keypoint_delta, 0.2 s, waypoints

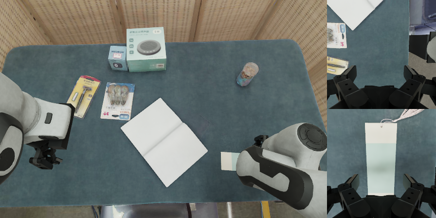R 340 809 125, 0 100 -1, -6 -1 -100, 79. L -263 571 132, 2 100 -3, -4 -2 -100, 85. Camera 873, 1 93 37, 100 -1 0

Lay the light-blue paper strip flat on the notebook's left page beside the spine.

R503533504500501503499501494
